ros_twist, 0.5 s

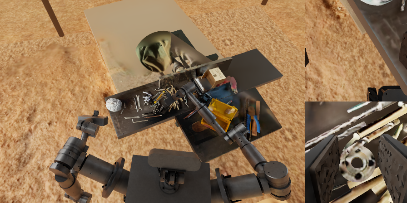R 591 16 32, 35 22 -91, 65 -76 7, 30. L 365 447 119, 56 1 -83, 2 -100 0, 78. Camera -171 41 1240, 53 6 -85, 11 -99 0

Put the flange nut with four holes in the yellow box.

right_twist: {linear: {x: -0.005, y: 0.006, z: 0.007}, angular: {x: -0.23, y: -0.13, z: 0.62}}
right_gripper: {position: 0.025}
left_twist: {linear: {x: 0.000, y: 0.000, z: 0.000}, angular: {x: 0.00, y: 0.00, z: 0.00}}
left_gripper: {position: 0.078}
